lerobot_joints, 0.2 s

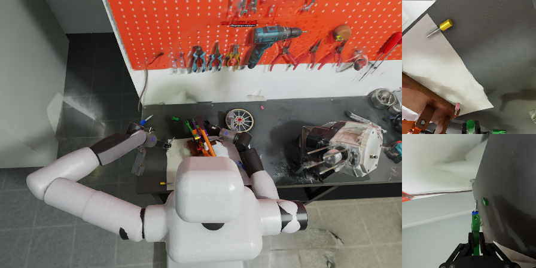R joints 14 10 -14 -78 114 44 -20, 519 26 68, 49 85 -19, -25 -7 -97, 9. L joints -105 66 121 -113 66 -44 -13, 394 170 97, 26 -38 -89, 51 83 -21, 14. Camera -117 42 1152, 47 -3 -88, -5 -100 1
{"right_j1.pos": 13.9, "right_j2.pos": 9.5, "right_j3.pos": -13.8, "right_j4.pos": -77.8, "right_j5.pos": 114.5, "right_j6.pos": 44.3, "right_j7.pos": -19.9, "right_grip.pos": 13, "left_j1.pos": -104.6, "left_j2.pos": 66.1, "left_j3.pos": 120.7, "left_j4.pos": -113.3, "left_j5.pos": 66.4, "left_j6.pos": -43.8, "left_j7.pos": -13.5, "left_grip.pos": 19}

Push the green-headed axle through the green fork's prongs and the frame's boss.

{"right_j1.pos": 13.9, "right_j2.pos": 9.5, "right_j3.pos": -13.8, "right_j4.pos": -77.8, "right_j5.pos": 114.5, "right_j6.pos": 44.3, "right_j7.pos": -19.9, "right_grip.pos": 0, "left_j1.pos": -104.3, "left_j2.pos": 63.5, "left_j3.pos": 120.1, "left_j4.pos": -110.3, "left_j5.pos": 75.2, "left_j6.pos": -45.6, "left_j7.pos": -0.5, "left_grip.pos": 0}
